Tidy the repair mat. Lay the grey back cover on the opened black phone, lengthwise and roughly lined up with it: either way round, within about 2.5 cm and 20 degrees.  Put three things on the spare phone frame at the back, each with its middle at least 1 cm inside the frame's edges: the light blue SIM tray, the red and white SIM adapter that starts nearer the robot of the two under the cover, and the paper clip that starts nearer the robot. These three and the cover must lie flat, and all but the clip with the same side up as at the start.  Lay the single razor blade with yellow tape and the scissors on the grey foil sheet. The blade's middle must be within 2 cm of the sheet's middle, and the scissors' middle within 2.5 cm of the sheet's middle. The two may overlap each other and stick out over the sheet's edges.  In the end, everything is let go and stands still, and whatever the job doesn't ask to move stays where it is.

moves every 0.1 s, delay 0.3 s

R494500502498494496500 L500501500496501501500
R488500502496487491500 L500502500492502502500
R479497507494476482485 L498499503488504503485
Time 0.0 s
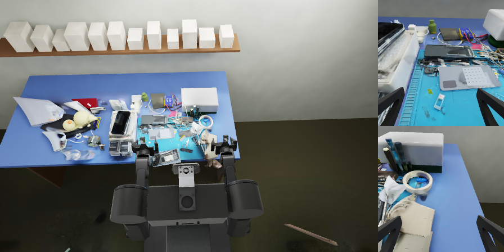C559 R554801410495535593600498507099e573799290 L444801407498535594600500503099e437799286

R473494512493467476485 L498495506484506504485
R470493515493464474482 L498491507483507505481
R472499515492465474490 L500491507483507505489
R470503513490464474485 L499494506482507505483
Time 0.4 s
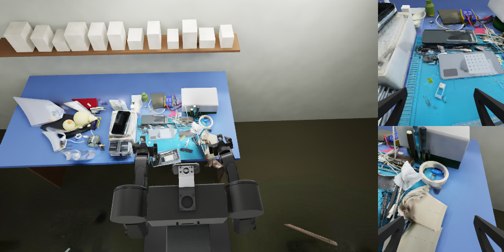C559 R544801410474548584589479540083e584795300 L443806406500557582600502498083e434799292

R472504513490465473490 L500498505481507505490
R474504516491466474484 L498502506480507506484
R473507515490465474489 L498506505479507505489
R468513517489466473489 L495513509479506505489
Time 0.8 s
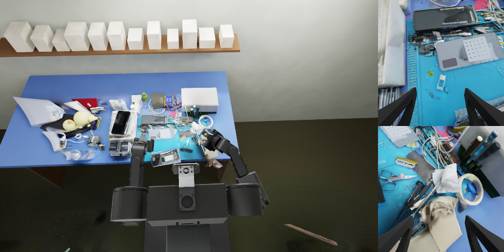C559 R528801413457570557542460582063e595783327 L443803407504578562599505487059e427796305

R457515519489467474494 L494521511478506505495
R446519517487466476492 L497527508477506505492e425438557
R450523516487466475495 L481529505477508515495
R470528514489473476494 L492525504480506509494
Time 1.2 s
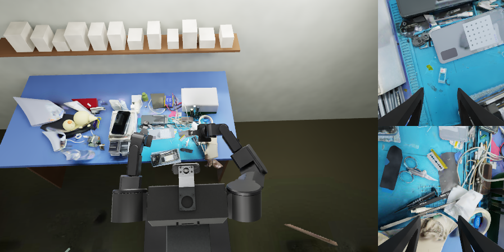C559 R514804417467591526478466592045e586766358 L448807409513593535597496476043e418787321

R483529508491478479500e431433541 L505523502483505506500e494462542
R499526502494485484500e451449524 L499517500488503505500e496472528
R514518507499491484500 L488511502493501507500
R511509505499498493500 L490506502497499503500
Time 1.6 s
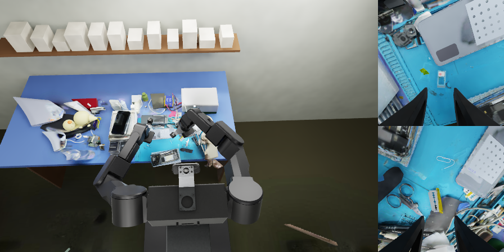C559 R495812420485599504436487576038e560748379 L446814411505599509595498467034e401769338

R507503504500501496500 L496505499
R502499502 L498503499
R501499502 L498503499e498496502
L498503499
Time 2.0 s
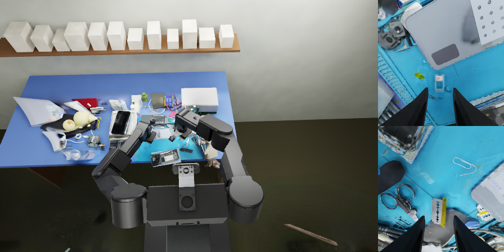C559 R497818420500600500426500567037e547736384 L445817411500600501594500466033e401763345

R500498502 L495502500
R500498501 L496501501
hold
hold
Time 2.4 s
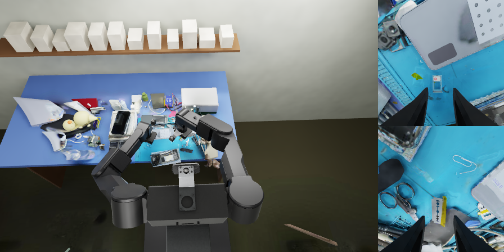C559 R497818421500600500426500568037e547736384 L445817411501600500594499465033e401763345

hold
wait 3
R502504500503501503500 L499504499
R503506500506502506500 L499508498
R504509495504502508500 L499510496
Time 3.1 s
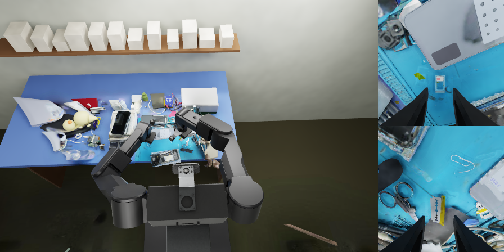C559 R497818421500600500426500568037e548736384 L444818411500600500594500465033e400763345

R505513491501502505500 L499509496e495487507
R500510492 L500509496e494484509
R497508495e501498501 L493506500500501504500
R499509496e499496501 L499503502
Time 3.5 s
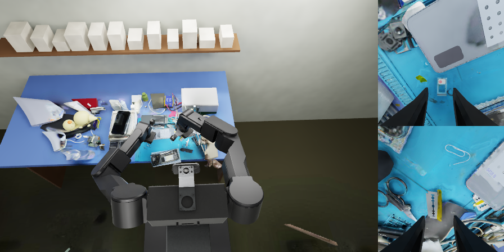C559 R499819422495600508429491570037e553739383 L446821410503600500594497467033e400762346

R508509499501498497500 L502505499
R507505502 L503505499e499490508
R506505501 L503504498e498489507
R506505501 L502504497
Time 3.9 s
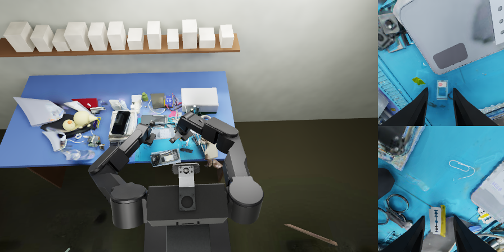C559 R496821420491599506429489570037e554740383 L443822410500600500594500466033e399758347

R505505501 L503503497
R506505501 L503503498
R505505501 L503503498
R505505501 L503503498
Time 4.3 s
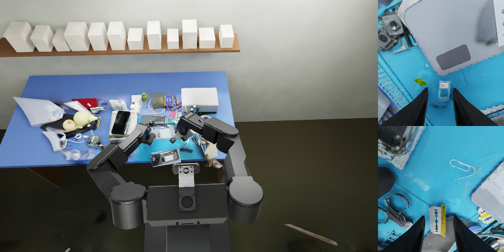C559 R496821420491599506429489570037e554740383 L443822411500600500594500467034e398755349

R506505501 L503502498
R506505501 L503502498
R505505501 L503502498
R505505501 L503502498
R506505501 L503502498
R505505501 L503502498
R505505501 L503502498
R506503501 L503502498
R505502501 L503502498
R505502501501500498495 L503502498500501499495
R505502500500500499495 L503501498500501499495e500495503
R504502500500500499492 L503502498499500500492e500495503
R504502500500500499492 L501502497499501500492
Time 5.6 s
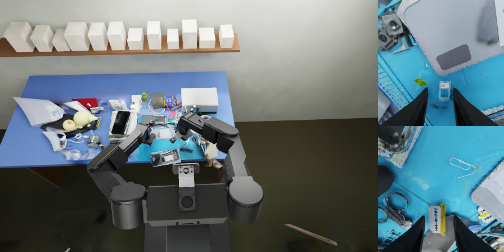C559 R496821421491599507429489570035e554740383 L443822411500600501594500467032e398755349

R504502500500500499492 L500501498499501500492
R504502501501500499492 L498501498499500500492
R503501501500500500492 L498501498499500500492
R503501499500500500492 L498501498499499500493
